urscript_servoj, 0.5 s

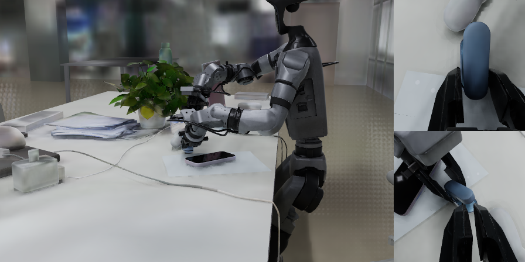R joints -73 -26 53 18 41 46 35, 333 58 97, 14 68 -72, 97 -24 -4, 8. L joints -27 31 -4 5 5 33 -62, 324 104 31, 38 -68 -63, -85 -52 5, 28. Camera 25 1381 373, 20 -95 -22, -98 -21 0
servoj([-1.2777, -0.4496, 0.9188, 0.3130, 0.7238, 0.7947, 0.6028]) # right
rq_move(231) # right
servoj([-0.4762, 0.5481, -0.0785, 0.0880, 0.0924, 0.5818, -1.0763]) # left
rq_move(165) # left

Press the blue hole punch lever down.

servoj([-1.3246, -0.3491, 0.8921, 0.5002, 0.6982, 0.7456, 0.5689]) # right
rq_move(230) # right
servoj([-0.5838, 0.5244, -0.0824, 0.2618, 0.1008, 0.4858, -1.0543]) # left
rq_move(255) # left
